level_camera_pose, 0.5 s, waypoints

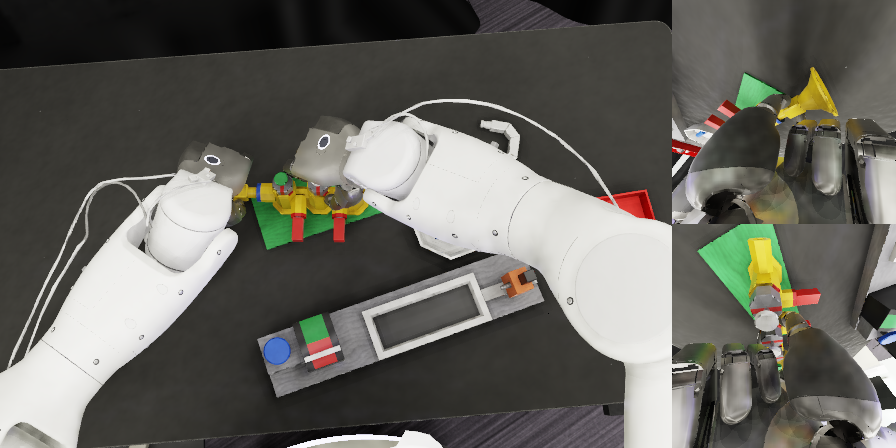R -22 886 280, 0 100 0, 68 0 -73, 30, tips -50 -79 199, -47 -117 198, -28 -76 99, -8 -78 92, 10 -84 81. L -144 915 281, -5 100 0, -5 0 100, 18, tips -41 86 197, -40 114 198, -19 77 101, 2 79 94, 19 86 84. Camera 956, 0 97 25, 100 0 0
R494721320500600500568500427030t500500500i500500500m500500500r500500500l500500500 L464729320495600500495500600018t500500500i500500500m500500500r500500500l500500500

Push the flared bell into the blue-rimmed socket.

R494721320500600500568500427000 L466729320495600500495500600000
